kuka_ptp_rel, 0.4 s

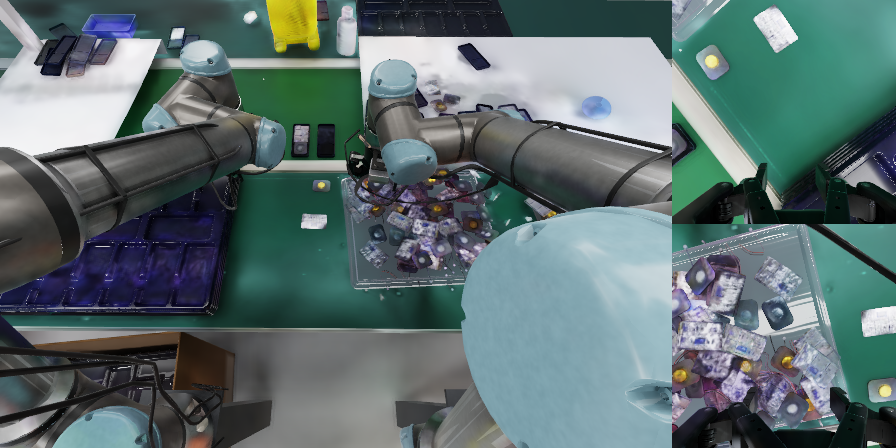R joints 99 -73 109 -127 -93 20, 526 -106 84, 3 -4 -100, 19 98 -3, 78. L joints 69 -69 105 -125 -90 -73, 577 220 75, -1 0 -100, -79 61 1, 54. Camera 75 2 741, 46 -1 -89, 0 -100 1

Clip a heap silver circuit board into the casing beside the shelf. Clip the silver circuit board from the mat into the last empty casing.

R: PTP_REL {A1 -7.60, A2 -5.90, A3 10.65, A4 -5.53, A5 -0.26, A6 -5.28}
R: GRIP(77.5)
L: PTP_REL {A1 -11.40, A2 -1.34, A3 4.89, A4 -3.73, A5 -0.09, A6 -29.79}
L: GRIP(54.5)
